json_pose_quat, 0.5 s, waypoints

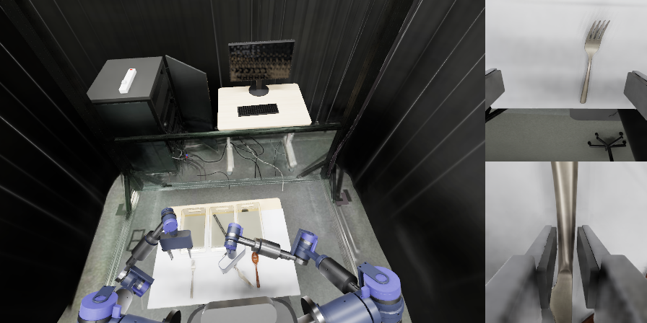R 292 36 55, 0 1 -100, 64 -77 -1, 14. L 341 313 126, -34 -1 -94, 0 -100 1, 90. Camera -58 -16 1354, 64 -3 -77, -8 -100 -3
{"right": {"position": [0.292, 0.036, 0.055], "rotation": [0.003, -0.941, -0.338, 0.000], "gripper": 0.014}, "left": {"position": [0.341, 0.313, 0.126], "rotation": [0.006, 0.985, 0.000, -0.173], "gripper": 0.090}}

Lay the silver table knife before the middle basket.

{"right": {"position": [0.278, 0.047, 0.057], "rotation": [0.004, -0.849, -0.528, 0.003], "gripper": 0.000}, "left": {"position": [0.341, 0.313, 0.127]}}
